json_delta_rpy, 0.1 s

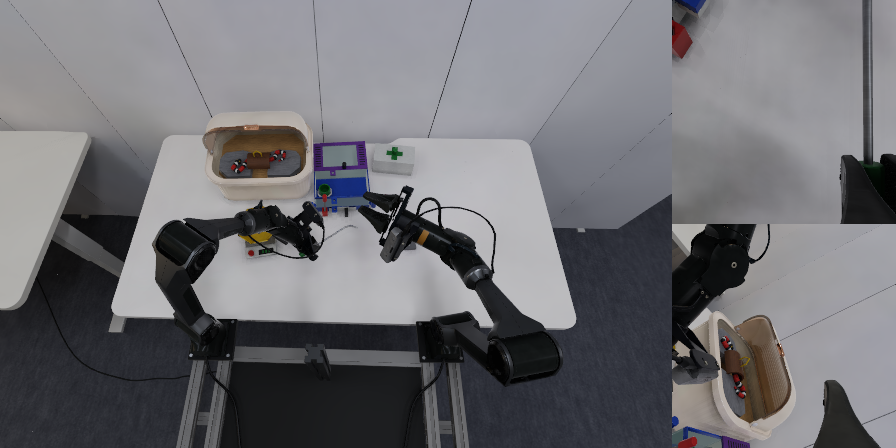R 240 -97 368, 50 87 4, 36 -24 90, 35. L 256 41 95, 7 -47 -88, -83 -52 21, 15. Camera -175 -42 1079, 45 2 -89, 1 -100 -2

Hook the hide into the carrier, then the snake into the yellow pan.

{"right": {"grip": 0.36}, "left": {"position": {"x": 1.9, "y": -5.3, "z": 16.2}, "rotation": {"roll": -3.3, "pitch": 3.6, "yaw": 5.5}, "grip": 0.00}}
